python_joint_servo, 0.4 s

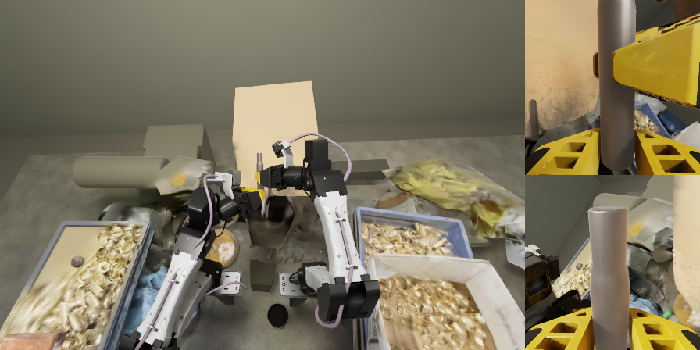R joints 6 66 71 -52 -58 2, 245 -1 522, 26 89 -38, 61 -46 -65, 19. L joints -15 33 33 -10 40 -36, 206 5 490, 57 -81 -13, -56 -50 66, 21. Camera -146 -20 1120, 55 2 -84, 3 -100 -1
right.servo_j([0.099, 1.155, 1.242, -0.910, -1.017, 0.038])
right.gripper.move(0.019)
left.servo_j([-0.265, 0.576, 0.585, -0.172, 0.703, -0.630])
left.gripper.move(0.021)

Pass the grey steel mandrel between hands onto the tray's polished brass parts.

right.servo_j([0.103, 1.154, 1.234, -0.900, -1.027, 0.043])
right.gripper.move(0.035)
left.servo_j([-0.268, 0.584, 0.587, -0.167, 0.692, -0.642])
left.gripper.move(0.004)
